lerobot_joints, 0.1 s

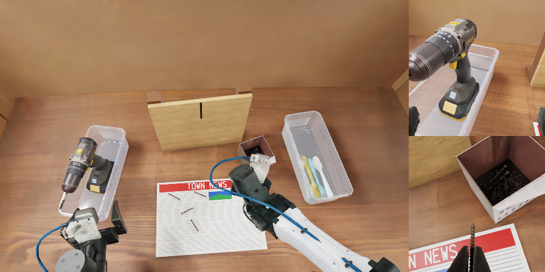R joints 34 81 46 -17 23 42, 331 -110 129, 69 -1 -73, -21 -96 -19, 4. L joints 22 10 15 -20 13 2, 224 303 209, 96 17 -24, 18 -98 2, 95. Camera 45 21 933, 47 -1 -88, -3 -100 -1
{"right_j1.pos": 34.4, "right_j2.pos": 80.6, "right_j3.pos": 46.0, "right_j4.pos": -17.0, "right_j5.pos": 22.9, "right_j6.pos": 42.2, "right_grip.pos": 5, "left_j1.pos": 21.8, "left_j2.pos": 9.7, "left_j3.pos": 15.4, "left_j4.pos": -20.3, "left_j5.pos": 12.6, "left_j6.pos": 2.3, "left_grip.pos": 100}

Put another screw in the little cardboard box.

{"right_j1.pos": 22.1, "right_j2.pos": 95.7, "right_j3.pos": 72.6, "right_j4.pos": -34.6, "right_j5.pos": 11.4, "right_j6.pos": 35.0, "right_grip.pos": 0, "left_j1.pos": 21.8, "left_j2.pos": 9.7, "left_j3.pos": 15.4, "left_j4.pos": -20.3, "left_j5.pos": 12.6, "left_j6.pos": 2.3, "left_grip.pos": 100}
